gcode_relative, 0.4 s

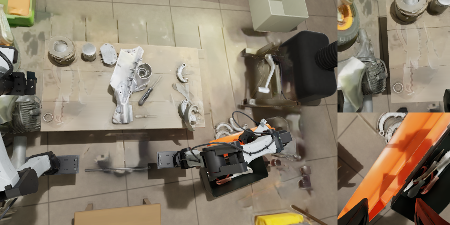R 77 -580 381, 12 -17 -98, -65 -75 5, 48. L 276 321 563, 46 0 -89, -3 -100 -2, 97. Camera 28 21 1278, 19 -25 -95, -4 -97 24

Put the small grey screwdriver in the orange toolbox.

T1 G91 G1 X95.2 Y60.8 Z11.6 A1.0 B-0.1 C24.0 S43.8
T2 G91 G1 X0.0 Y0.0 Z0.0 A0.0 B0.0 C0.0 S96.7
